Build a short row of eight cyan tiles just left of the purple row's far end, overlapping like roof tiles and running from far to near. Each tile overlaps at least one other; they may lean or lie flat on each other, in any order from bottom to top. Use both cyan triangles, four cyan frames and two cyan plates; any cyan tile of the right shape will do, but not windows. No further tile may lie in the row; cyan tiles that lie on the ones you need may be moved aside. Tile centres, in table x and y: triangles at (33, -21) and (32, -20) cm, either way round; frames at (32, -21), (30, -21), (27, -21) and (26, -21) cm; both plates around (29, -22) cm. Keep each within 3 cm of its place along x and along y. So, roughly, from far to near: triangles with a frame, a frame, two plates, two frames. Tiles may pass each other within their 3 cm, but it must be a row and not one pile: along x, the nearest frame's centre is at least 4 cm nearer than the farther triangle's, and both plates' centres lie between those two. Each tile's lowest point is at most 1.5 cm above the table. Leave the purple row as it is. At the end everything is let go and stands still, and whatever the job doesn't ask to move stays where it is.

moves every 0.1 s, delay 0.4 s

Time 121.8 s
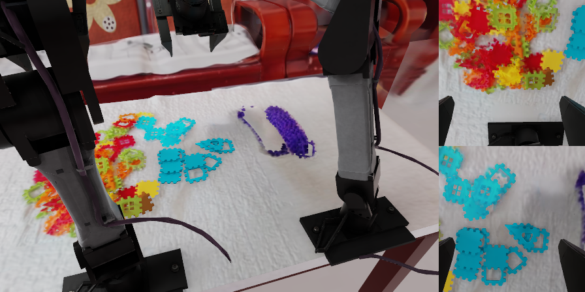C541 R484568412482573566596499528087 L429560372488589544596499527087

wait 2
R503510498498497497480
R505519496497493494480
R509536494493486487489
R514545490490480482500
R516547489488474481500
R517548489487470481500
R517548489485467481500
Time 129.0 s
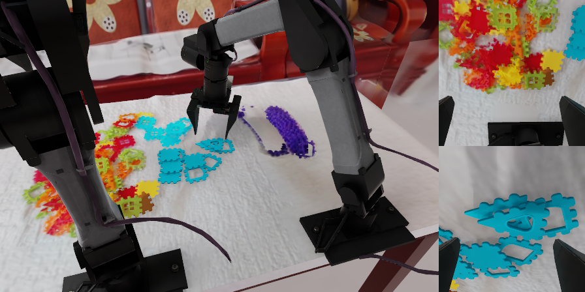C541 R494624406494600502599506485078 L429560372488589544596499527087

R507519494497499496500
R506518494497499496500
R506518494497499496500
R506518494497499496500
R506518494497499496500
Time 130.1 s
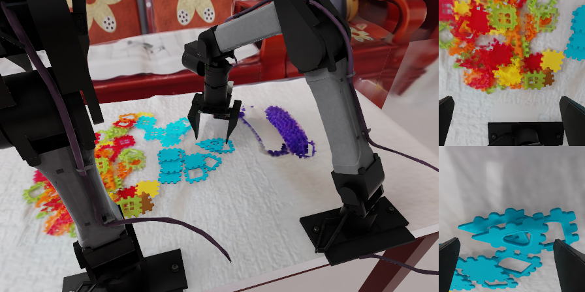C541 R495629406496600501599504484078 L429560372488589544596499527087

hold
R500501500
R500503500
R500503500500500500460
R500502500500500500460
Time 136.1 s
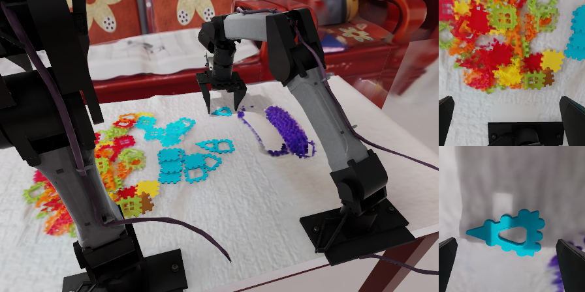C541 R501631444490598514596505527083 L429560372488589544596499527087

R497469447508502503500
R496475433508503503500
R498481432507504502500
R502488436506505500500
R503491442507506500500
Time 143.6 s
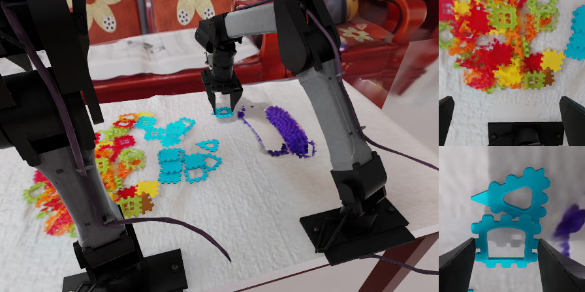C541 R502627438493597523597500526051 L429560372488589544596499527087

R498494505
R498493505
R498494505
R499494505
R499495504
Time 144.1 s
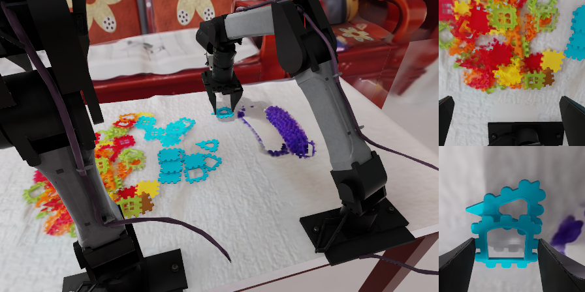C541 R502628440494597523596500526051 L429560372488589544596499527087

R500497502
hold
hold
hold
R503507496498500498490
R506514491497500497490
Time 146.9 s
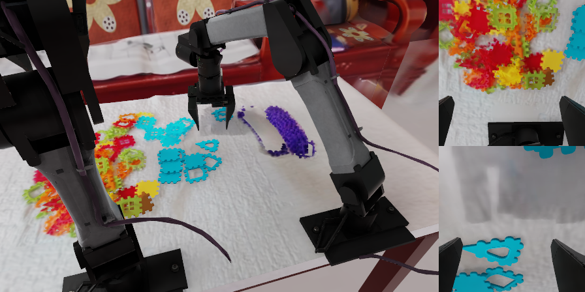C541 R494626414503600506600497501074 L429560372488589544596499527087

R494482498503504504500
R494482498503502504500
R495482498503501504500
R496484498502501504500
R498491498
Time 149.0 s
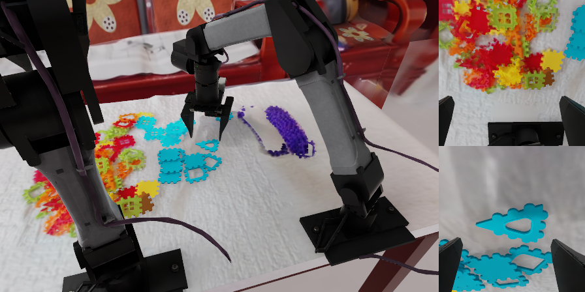C541 R491627407500600503599500485074 L429560372488589544596499527087

R504514499497499498500
R504513499498499498500
R504513499498499497500
R504513500498499497500
R504512500498499497500
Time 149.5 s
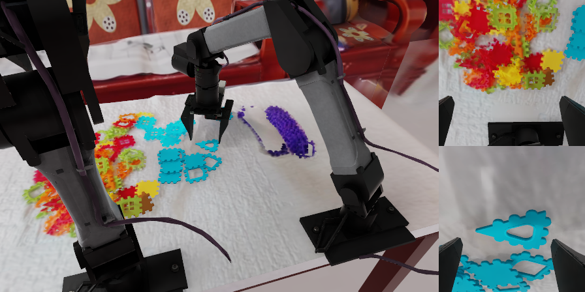C541 R490629406499600503599502485074 L429560372488589544596499527087

R504512500498499497500
R503510500498499498500
R502506501
R501502502
hold
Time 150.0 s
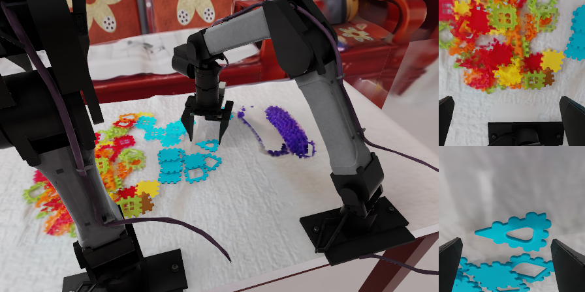C541 R491630406499600502599501485074 L429560372488589544596499527087

hold
hold
R500499502
R500499503
R499500502501500500460
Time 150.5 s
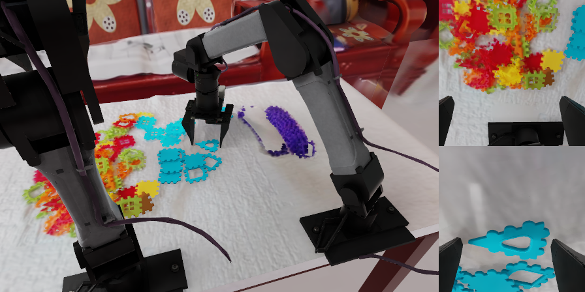C541 R491632406501600501599499486074 L429560372488589544596499527087

R499499502501500500460
R500500502501500500460
R500499503501500500460
R500499502501500500460
R496490506502500501490
R493481509503500502490
R499475520503495502490
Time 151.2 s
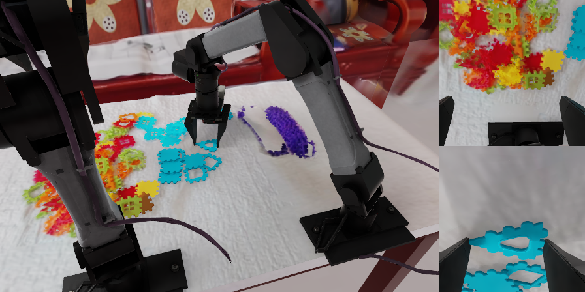C541 R491632406501600501599499487060 L429560372488589544596499527087

R509475529502490501490
R513483528502490501490
R516492531502487500490
R517496532501484499490
R517497535501482500490
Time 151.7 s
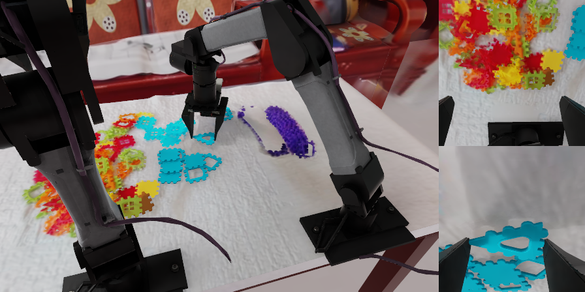C541 R489627409499600503599502489060 L429560372488589544596499527087

R518497536501482500490
R517496532501483500490
R513496526501484501490
R510497520501486501490
R507497516500489501490
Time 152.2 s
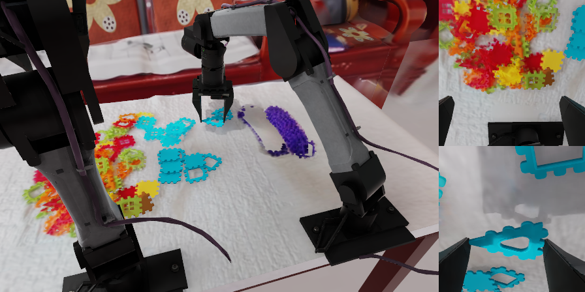C541 R496624424498600504600502504060 L429560372488589544596499527087

R504497510500492501490
R503501507500494501490
R502503505499496501490
R502504505499497501490
R503505505499497501490
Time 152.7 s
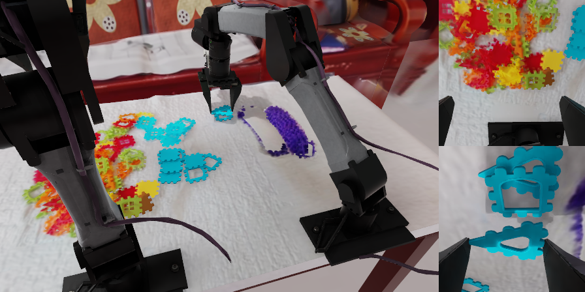C541 R501624434497600506598502520060 L429560372488589544596499527087

R503504505499497501490
R502503506500497501490
R501502505
R499500502
R498498502
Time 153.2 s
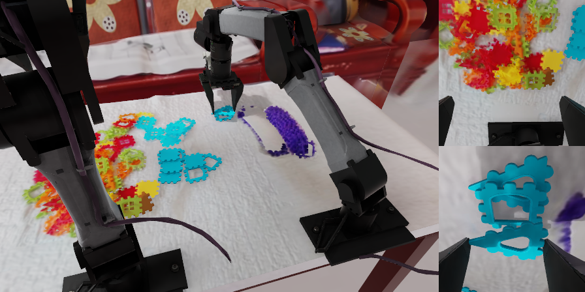C541 R502626437498600505597501525060 L429560372488589544596499527087

R498498502
R498498501
hold
hold
hold
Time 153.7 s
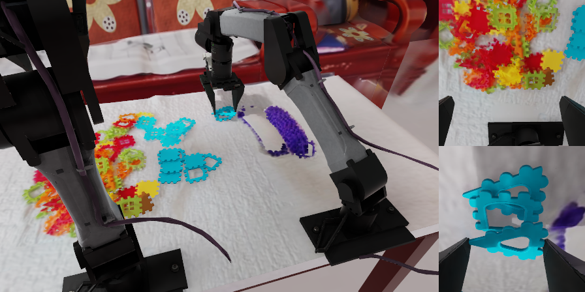C541 R503627438498600505596501527060 L429560372488589544596499527087

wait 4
R500502500
R500505499
R501506498
R503508495
R504505494498500499524
R503503495498500499524
R504502494498500499521
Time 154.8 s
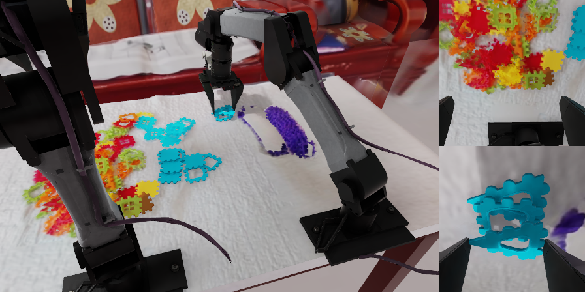C541 R502627439496600506596502527060 L429560372488589544596499527087

R503501495
R503501495
R503501495
R503501495
R500491501502500501500
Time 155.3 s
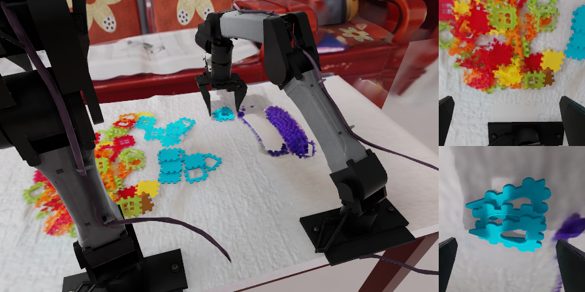C541 R502628439496600506596502527083 L429560372488589544596499527087

R496480506505500503500
R489472506508494507460
R483465505510488510460
R474466501511479512460
R468473497510473512481
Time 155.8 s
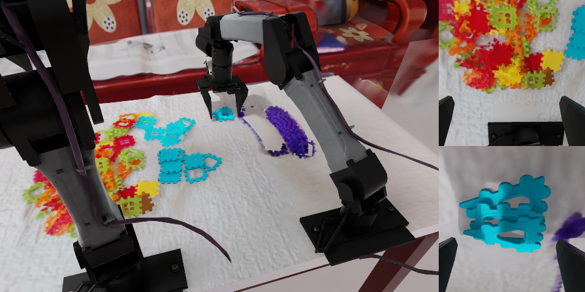C541 R503630437498600504596501527083 L429560372488589544596499527087

R462484491510467511489
R459491487510464510500
R459491487511464509500
R459487489513464509500
R460485490514466509500
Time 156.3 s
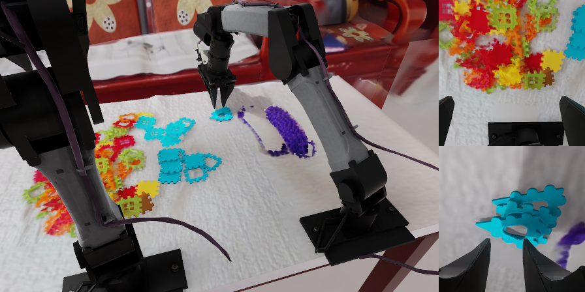C541 R496624440484598513589508545026 L429560372488589544596499527087

R462485490514467509500
R470490491511474507500
R478495492509480505500
R487494494506488504500
R492490495504493503500
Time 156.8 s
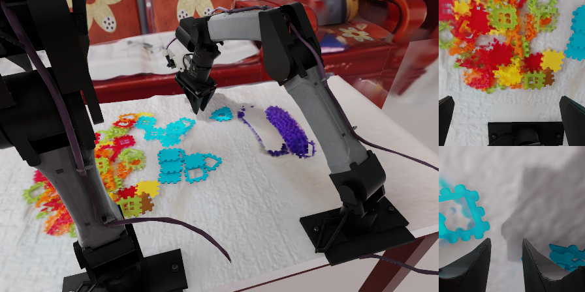C541 R481626437467593516561508579026 L429560372488589544596499527087

R493484497503496503500
R492481498503497504500
R491481498503498504500
R492481498503498504500
R493484498503498503500
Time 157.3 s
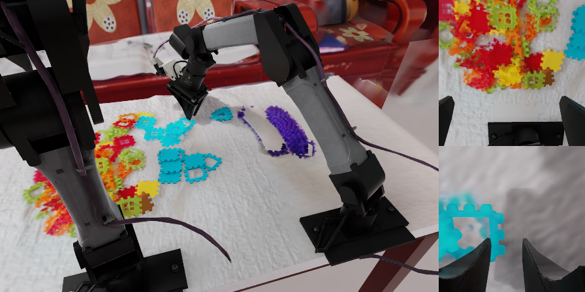C541 R476630436461591515545505589026 L429560372488589544596499527087

R495491498
R498500498
R500504499
R501504500
R501504500
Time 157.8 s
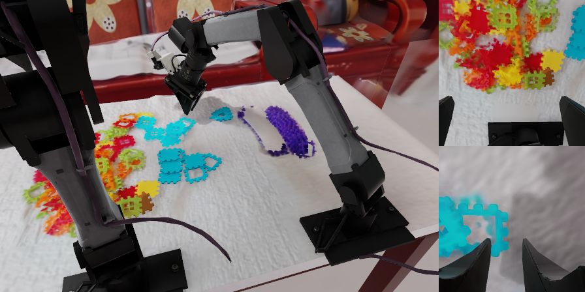C541 R474624436457589517543503590026 L429560372488589544596499527087

R501504500
R501504500
R501504500
R501504500
R500504500
R500504500
R500509499503500501500
R500513497506499502500
R504511493506499501500
R502495496506499501500
R502493499505500501500
R502496502504501500500
R502499502504501500500
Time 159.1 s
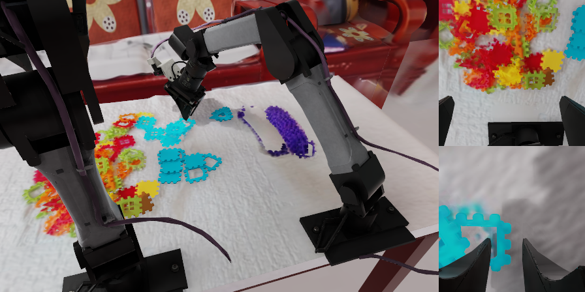C541 R474630435455587519542502591026 L429560372488589544596499527087

R502499501503501499500
R503501500
R503503500
R503503499
R504503499
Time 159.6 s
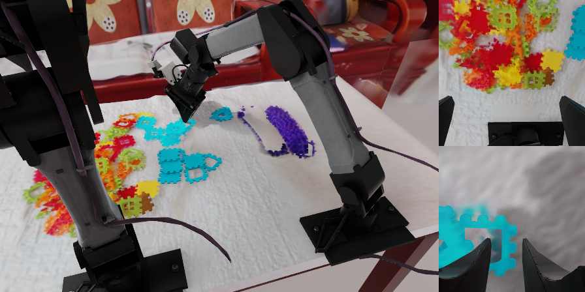C541 R473631434452585522541499591026 L429560372488589544596499527087

R504503499
R504503499
R504503499
R504503499
R504503499
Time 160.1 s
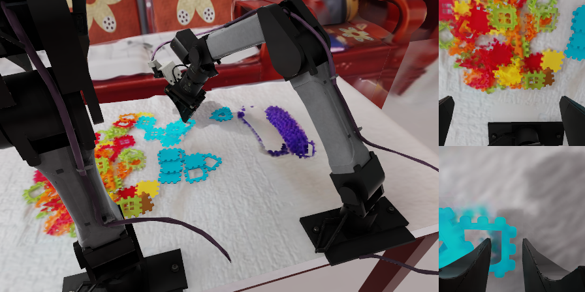C541 R473631434452585522541499591026 L429560372488589544596499527087

R504503499
R504503499
R503503499
R503503500
R503503500
R502503500
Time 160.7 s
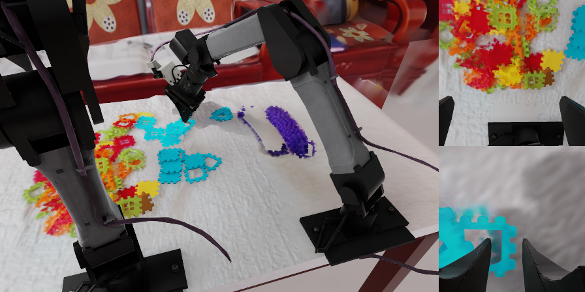C541 R473631434453585524541497591026 L429560372488589544596499527087

R502503500
R502502500
R502502500
R502502500
R502502500
R502502500
R501502501
R501502501
R501502501
R501502501
R501502501
R501502501
R501502500
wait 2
R502502500
R503502499
R503502499500500500475
R503502498500500500475
R502502499500500500490
R502502499500500500492
R502502499500500500492
R502502499500500500492
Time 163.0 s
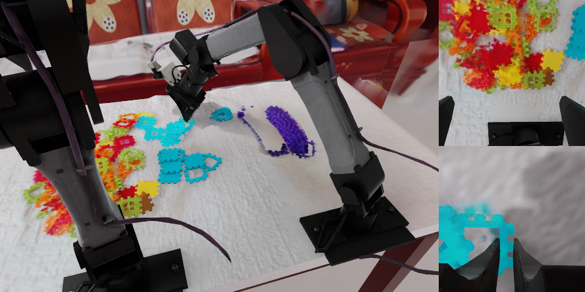C541 R473631434453585523541497591010 L429560372488589544596499527087

R501500499503500498492
R501498498507500496492
R501494498514501492492
R501491499519501489492
R502489502520500487492
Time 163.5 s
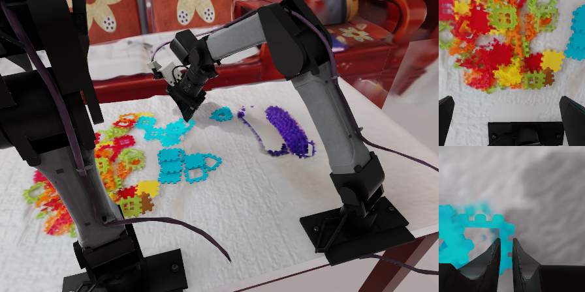C541 R474631434453585524541497591009 L429560372488589544596499527087

R504489505518499488492
R508485513514499491492
R513480522512499493492
R517472520507495495492
R517462518503490497491
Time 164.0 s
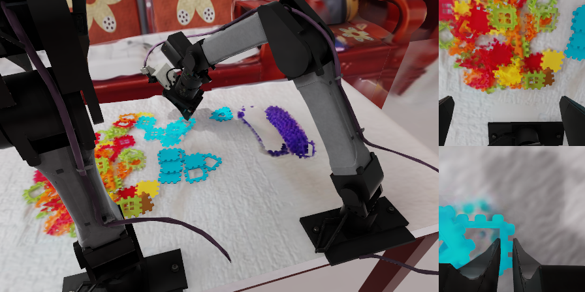C541 R474629433460584538541479589010 L429560372488589544596499527087

R516458514500484500491
R508453513499478505491
R501450511498474510491
R497449509498471513491
R494448508498470515491
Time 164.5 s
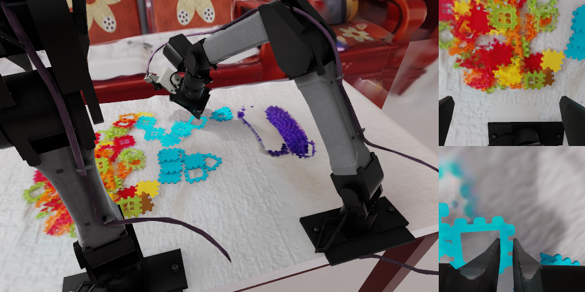C541 R484629435475588541531467589010 L429560372488589544596499527087

R494448508497469516491
R493450509497470518491
R492453510498471519491
R490463510499474519491
R487472509500477518491
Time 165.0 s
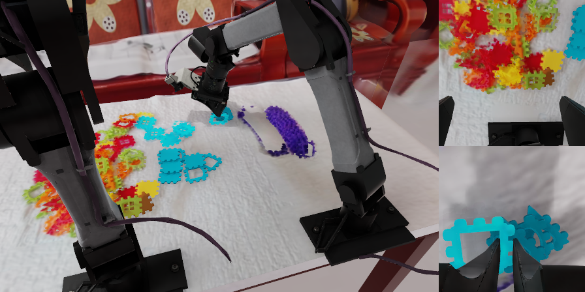C541 R498628435474594520506480598010 L429560372488589544596499527087

R484479508500481517491
R480485508501486515491
R478489509502491513491
R478490508502495512491
R479490508502497511491
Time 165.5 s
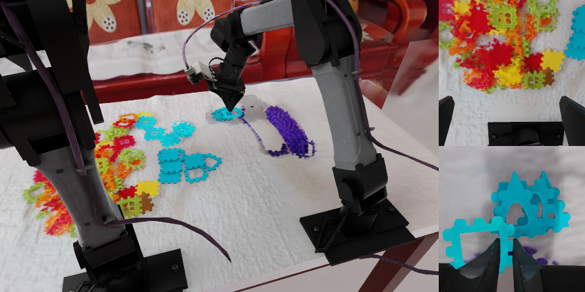C541 R505624435465594500480492598010 L429560372488589544596499527087

R480491508501498511491
R481493507501498510491
R482494507501498510491
R482491507501498510491
R483489505501498510491
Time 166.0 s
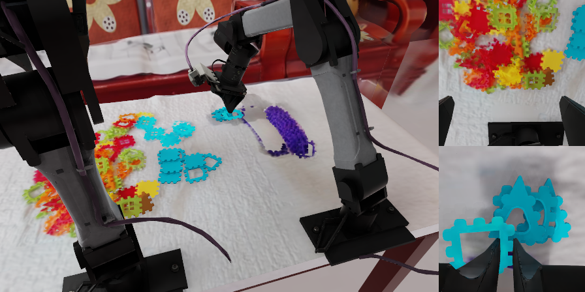C541 R505626435462593496473493596010 L429560372488589544596499527087

R483488505501499510491
R483488505501499510491
R483487505501499510491
R483487505500499510491
R485488504500499509491
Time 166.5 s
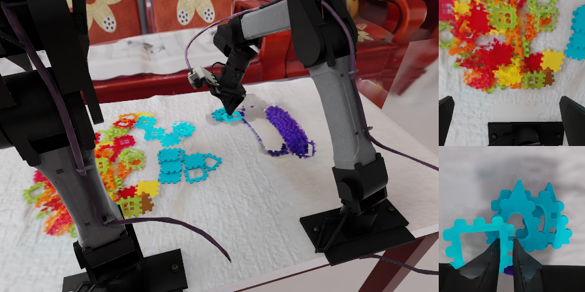C541 R505628436462593496472493596010 L429560372488589544596499527087

R488489505501499507491
R491490505502500505491
R494492504501500503491
R497495503
R499496502
R502500499
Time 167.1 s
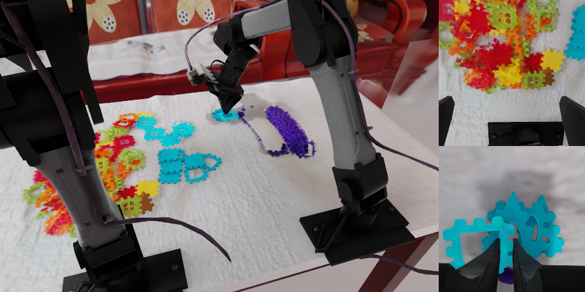C541 R501626436456590495472492596010 L429560372488589544596499527087

R503502498
R502502498
R502502499
R502502499
R501501499
